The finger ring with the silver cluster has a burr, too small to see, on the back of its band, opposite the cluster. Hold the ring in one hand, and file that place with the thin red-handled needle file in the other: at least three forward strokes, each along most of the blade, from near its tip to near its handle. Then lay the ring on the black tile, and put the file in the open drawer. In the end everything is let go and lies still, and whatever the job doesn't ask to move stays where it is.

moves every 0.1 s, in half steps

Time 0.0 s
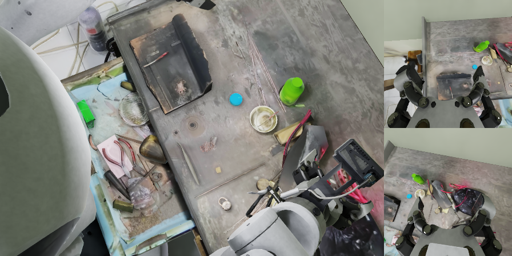C573 R568674281564557551561501421121e467670209 L508674383576559528535500406121e395666334

R496504500498496499500 L496506498504510502500
R489508500496492500500 L493512495507518503500
R484516498491486501493 L487520499512526507490
R480520496489482500493 L486522497513532510490
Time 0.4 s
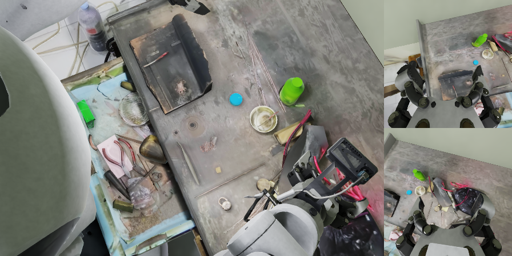C573 R565676282561559553567498426117e467670207 L507676381578559520520506402115e391665337

R479522494489480500490 L483524500515532511488
R475524492489478500494 L484524498516534509493
R475526492487478501492 L484526498516534509490
R475528492487480501495 L485524500516534509493
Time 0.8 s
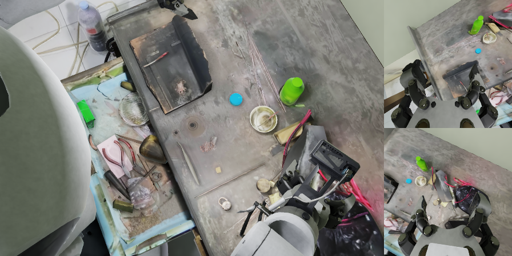C573 R560680281552563557578493437107e468668201 L504680380578562507494518402102e386661346

R476526495487478499492 L484524498516534509490
R474528496487478499494 L484524498516534509493
R474528494487478501492 L486524497515534511490
R472528495487478501495 L487524495513534510493
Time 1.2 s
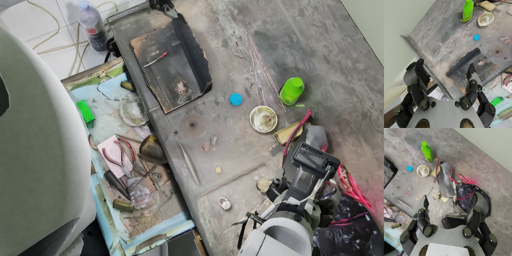C573 R555685281543568559586488451097e469666196 L501685379574567495469527409091e383657355

R474526494487478501492 L487522495514534508490e482458570
R474528496487476501494 L486524497516534509493e481448579
R474528494487478499491 L484526498517536511490
R474526496487478499494 L484524496516536509494
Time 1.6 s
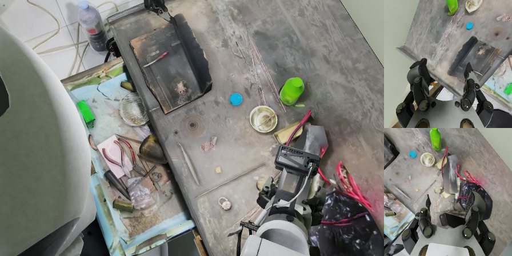C573 R550690280533573559593485466087e472665192 L498690377567572484446533423079e381649367

R473526498487476501492 L486522497516534509490e501454556
R474526496487478501495 L486524497516534509493e504446564
R476524495487478499492 L484526498518536509490
R474526496489476500494 L484526496515536511493
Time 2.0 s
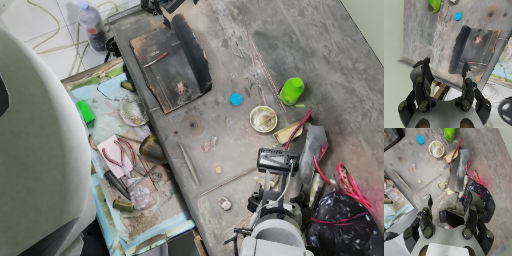C573 R544696280524579557597483483078e475663189 L496694376558578476427537443068e382641377

R474526494487478501492 L487522495515536511490e519452549
R476526495487478501495 L486522498516534509493e520438556
R476524496487476499492 L483524500518534509490
R476524496487478499494e537476474 L484524498518536509494
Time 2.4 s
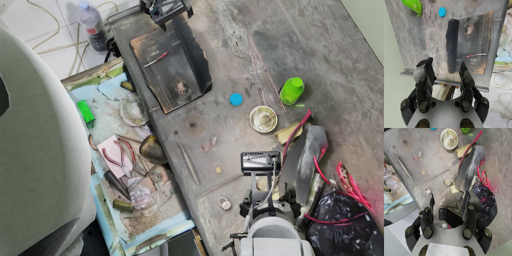C573 R539701279514583553599483500069e478661187 L493699375547584472413537468056e386632386

R476524496489478500491e542472472 L486522497516536509491e532452537
R477526493487476499494 L485522500516536509493
R475526492487476499492 L485522500516536509490
R474524496487478501495 L486522497516534509493
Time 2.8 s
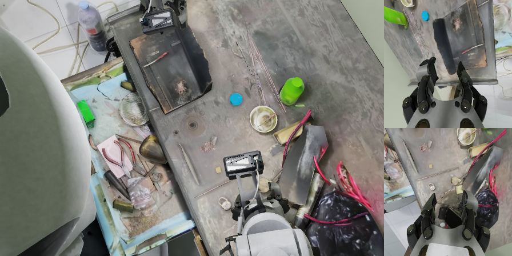C573 R534705279507587549597483516060e484657184 L490703373536588470407535492047e392625391

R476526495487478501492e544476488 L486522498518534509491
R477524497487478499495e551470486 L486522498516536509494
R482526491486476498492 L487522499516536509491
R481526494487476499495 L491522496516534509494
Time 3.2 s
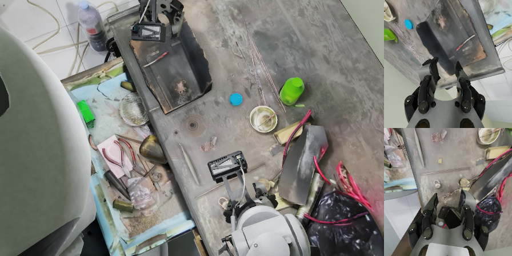C573 R528711278499591541593486535050e492653183 L487708373521594474407528523035e400621394

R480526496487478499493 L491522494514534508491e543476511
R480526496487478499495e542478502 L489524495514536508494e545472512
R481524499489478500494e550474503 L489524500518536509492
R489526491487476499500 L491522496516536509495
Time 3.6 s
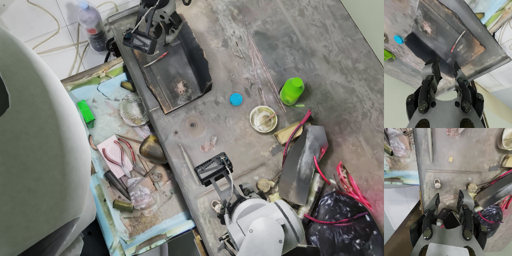C573 R524716277493594532586490550043e498651184 L485712372510598480414518548025e408618395

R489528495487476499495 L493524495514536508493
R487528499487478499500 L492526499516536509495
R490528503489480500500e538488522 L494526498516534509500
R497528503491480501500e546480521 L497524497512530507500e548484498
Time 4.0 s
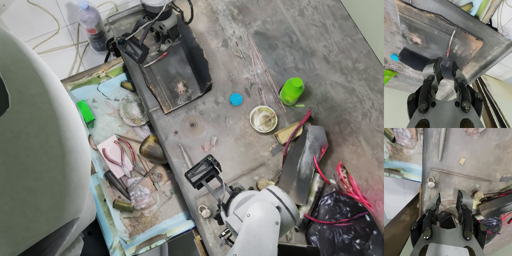C573 R521722278487596523577495563039e503651188 L483718372501599489428508569020e415616395

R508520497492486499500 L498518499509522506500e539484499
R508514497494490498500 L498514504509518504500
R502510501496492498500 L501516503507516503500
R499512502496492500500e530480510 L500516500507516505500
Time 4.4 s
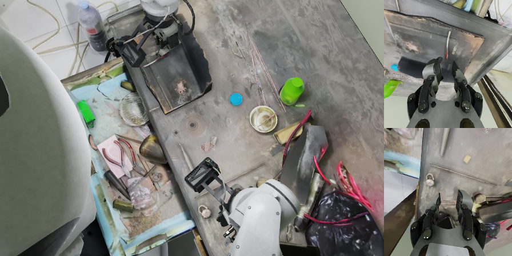C573 R521725277486597519573497569039e507649191 L483721372497600495437502578020e421615395

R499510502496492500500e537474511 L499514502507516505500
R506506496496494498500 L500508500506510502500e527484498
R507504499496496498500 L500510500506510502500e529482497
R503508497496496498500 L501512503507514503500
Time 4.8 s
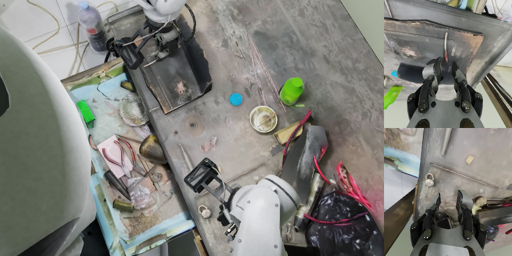C573 R522727277486598515570499571039e511647192 L483723372494600499444498583020e426613394

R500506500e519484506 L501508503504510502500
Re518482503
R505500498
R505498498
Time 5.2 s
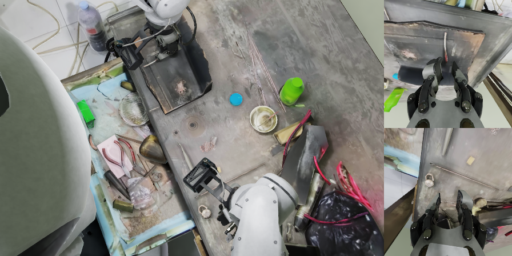C573 R521727277486598515569499572039e513645193 L483724371494600500447497585020e428613393

hold
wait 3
R489500495 L502500496
R476500490 L504500491
R466502484499502502500 L504500491
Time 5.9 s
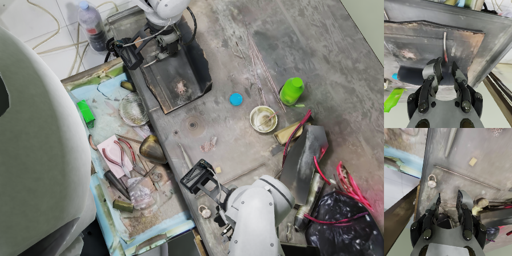C573 R519727276486598515570499572039e513644192 L484724372494600501447496585020e428612393

R466502482e509478482 L503500493
R470502483500504500500e512474486 L502500496e512490498
R480500485 L502500496e513488499
R483498489
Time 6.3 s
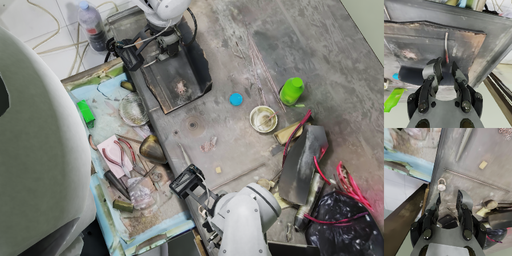C573 R514727273487598515571499570039e514641189 L484724371494600500446496584020e429611393

R489500495
R489502495
R490502494e510486497
R484500491500502500500e510484496
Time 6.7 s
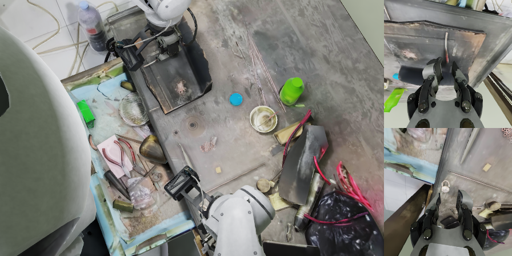C573 R511728272487598516572499570039e514640188 L484724371494600500447496584020e430611393

R489498491
R491498494
R494500498 Le510490497
Le510490497
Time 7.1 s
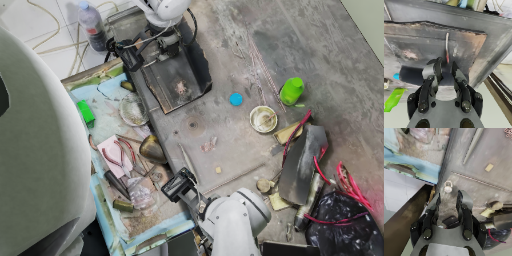C573 R510727272487598516572499569039e514639187 L484724371494600500447497584020e430610393

hold
hold
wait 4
R500506500 L498506499
R500510500500496500500 L498512499
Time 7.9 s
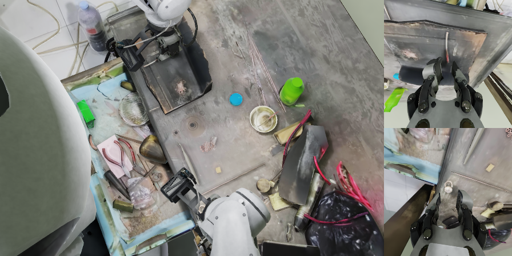C573 R510728272487598516572498570039e514639187 L484724371494600500447497585020e431610393

R498512499 L496514500
R498512499499494502500 L495514502
R498514499499492502500 L496516500501502503500
R500510500e513492510 L496512500e512498496
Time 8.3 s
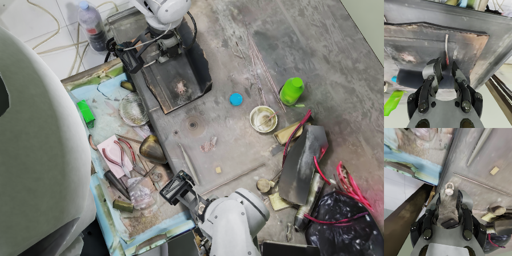C573 R509730271486598515569499572039e514640188 L484727371494600501447496585020e431611392

R502506501e514490508 L497508501
R506504500 L498506504
R506506500 L501506503
R502506501 L499506502
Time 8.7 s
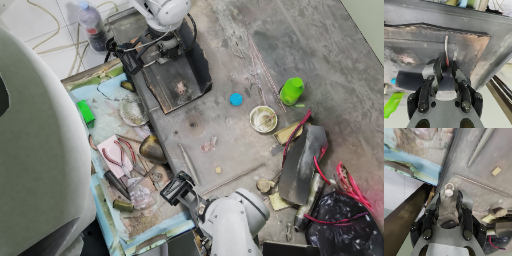C573 R509731271486598515568499573039e516639189 L483728371493600501448496585020e433611392

R499504502 L497506501
R500504500 L498506499
R500506500e510490506 L498506499
R500506500e512488507 L499506502e510492497
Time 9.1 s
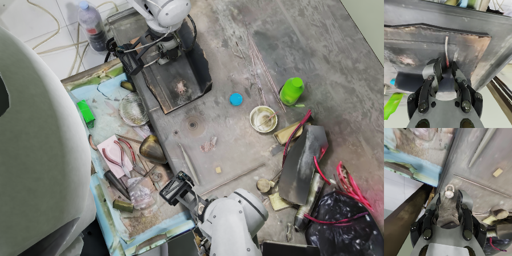C573 R509733271485598515568499573039e517638190 L483729370493600500448496585020e433611392

R504502500 L499506502e512490498
R504498502 L500504504
L500504504
R500500500 L500500500
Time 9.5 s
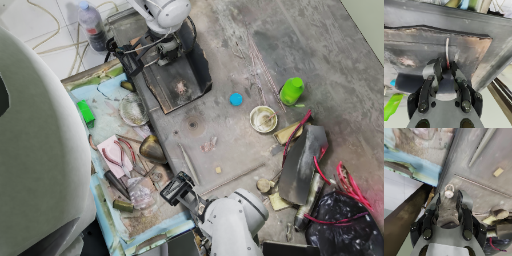C573 R509733271486598515568499573039e517638190 L483729370493600500448496585019e435610391

hold
hold
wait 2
R502500501 L500500506
R503498503 L501500509
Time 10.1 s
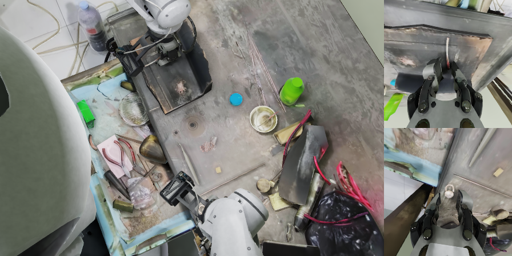C573 R509733271485598515568499573039e517638190 L483729370493600500448496585019e435610391

R503500503500500500491 L500500506499500502491
R501502503500500500491 L500502506500500500491
R502502501500500500464 L500502504500500500484
R500500500500500500469 L499502502500500500488
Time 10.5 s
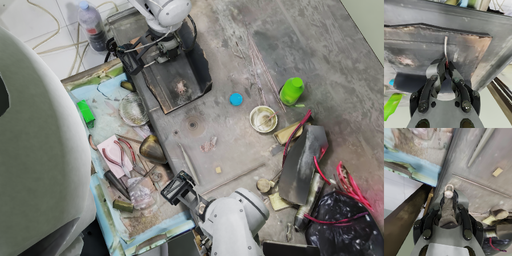C573 R510733272486598515568499573019e518638190 L483729371493600500448496585003e435610391

R500500500500500500481
R500500500500500500481
R500500500500500500481
hold
R500486500 L499486502
R500470500 L499470502
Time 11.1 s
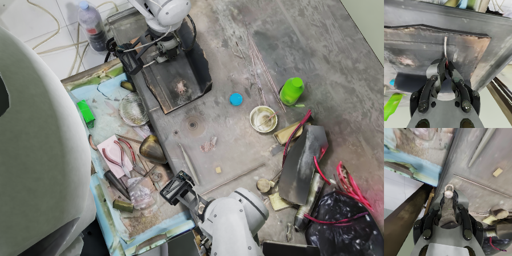C573 R509731272485598514569500573019e518637190 L483728371493600500448496585003e434609392

R502452501498512506490e514474493 L501452503491490501498
R507442499495522511490e516470493 L501444503484480502498
R512444498493526512490 L504444506480472502498e474464515
R510450497492530514490 L505448504478472502498e476468512
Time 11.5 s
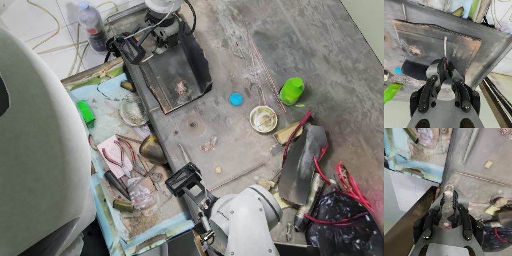C573 R509723271480597513577508563019e520633189 L482720370491599489438503579003e430604394

R509454499492530514490 L503452510480474502498
R509456499493528512490 L503456510480472502498
R508466501496522509490 L507464505485478500498
R506476500498516506490 L505474504489486500498
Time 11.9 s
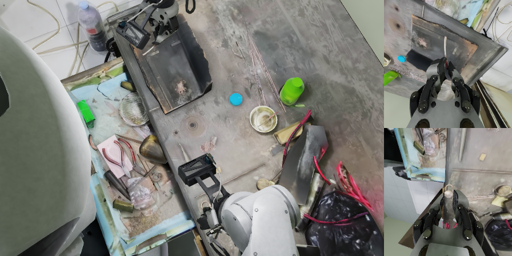C573 R510714271472595513587519545019e521630187 L482711371492596473425512565003e425601396

R505488498497508501490 L504484502496494500498
R503494499 L505492504
L504496502
L504496502
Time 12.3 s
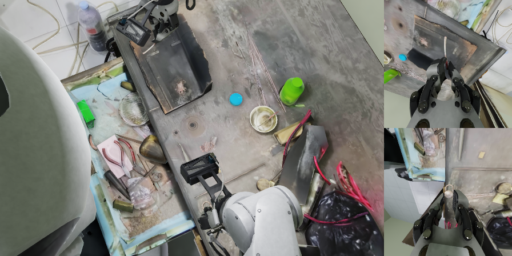C573 R510713270473595513588520543019e521629187 L482710371492596472424512564003e424601397

L504496502
L502498501
L503498499
hold
L504496502
L504496502
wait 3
R500496506499502502490 L506496491493492501498
R500494511498506504490 L508496481488484502498
R501492518498510506490 L511498472481478503498
R503490519497512507490 L513500464479474504498
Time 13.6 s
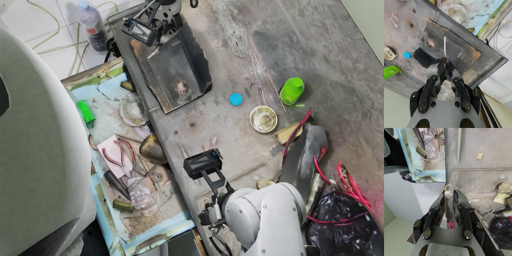C573 R510712272470595513589523538019e521630189 L484709367495592462416517552003e424603396

R503486525497514507490 L515500463477472504498
R504486528497516507490 L516498461477472504498
R501484529497516507490 L514498465477472504498
R503484529496516509490 L515498463476472505498
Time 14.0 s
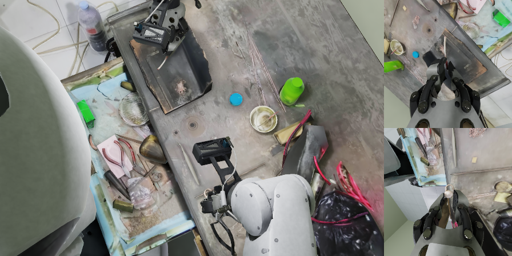C573 R510709277466593514592530527019e523630192 L487708359502584446407522531003e422607396

R502484531496516509490 L515498463476470505498e499512497
R503484529496518509490e516492524 L515498463477470504498e498510499
R501484529496518509490e517488522 L511500463479472504498
R504484528495516507490 L511500461478472506498
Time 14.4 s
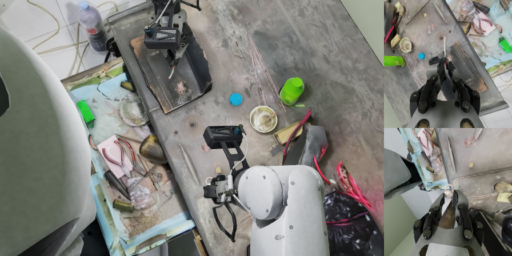C573 R511705282461591516592537513019e525629196 L491707351512575435403522507003e421610396

R503484529495516507490 L513500462476472505498
R501484529496516509490 L513498462477472504498
R503484529496516509490 L513500464477472504498
R503484529496518509490 L514498460474472505498
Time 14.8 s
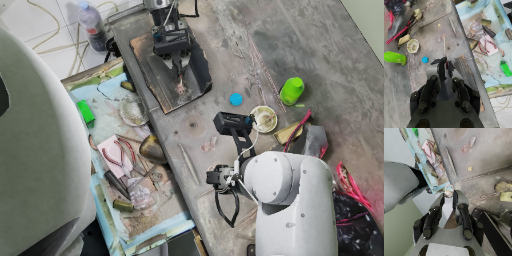C573 R511702287458589517590543501019e527630200 L494706343525563427403518483003e418614395

R501484530496518509490e513486521 L514498460476472505498
R501484529496516509490e515484521 L513498462476472505498
R505486526495516507490 L512498460477472504498
R504486528495516507490 L511498461477472504498
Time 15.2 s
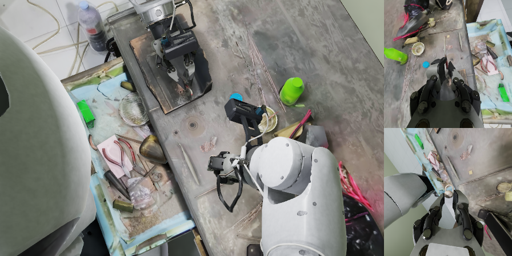C573 R512699292454587520587548488019e529628203 L498705335539551423409511461003e416619394

R501484529496516509490 L512498460476472505498
R501482530496518509490 L513498462476472505498
R501484529496518509490e510488519 L512498460476472505498
R501484529496516509490e511486520 L512498460474472505498
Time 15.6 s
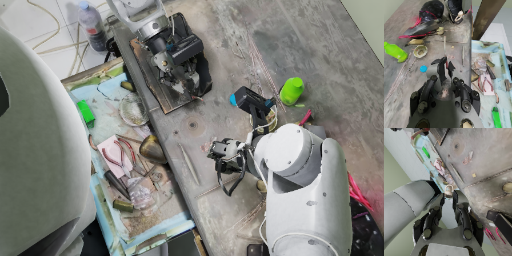C573 R512695298451584524580554475019e530628206 L502704328554540426419500442003e413623393

R507486526495516507490 L512498460474474505498
R503486529495516507490 L512500460476474505498
R501484530496516509490 L514498460476472505498
R501482530496518509490 L513498462474472505498
